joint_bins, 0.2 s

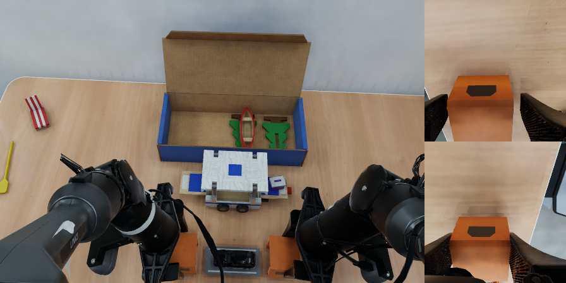R joints -4 79 -29 24 50 72, 175 -89 42, -1 31 -95, -100 -2 0, 53. L joints 0 80 -27 -25 46 -72, 175 93 29, 1 -31 -95, 100 4 0, 73. Camera -30 23 655, 56 4 -83, 7 -100 0

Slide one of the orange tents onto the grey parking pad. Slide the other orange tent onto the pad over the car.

128 128 128 128 128 128 31 129 128 128 128 127 128 175
